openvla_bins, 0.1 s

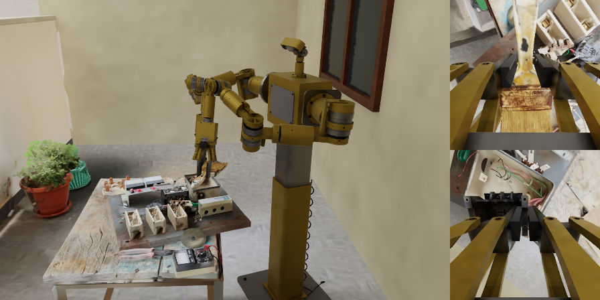R -118 47 1990, -9 97 24, -75 -23 63, 9. L -92 105 1696, -8 99 10, -95 -11 28, 28. Camera 876, 0 -94 -34

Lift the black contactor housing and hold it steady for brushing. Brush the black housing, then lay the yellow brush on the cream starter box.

120 126 137 128 101 119 0 128 129 132 129 149 136 0
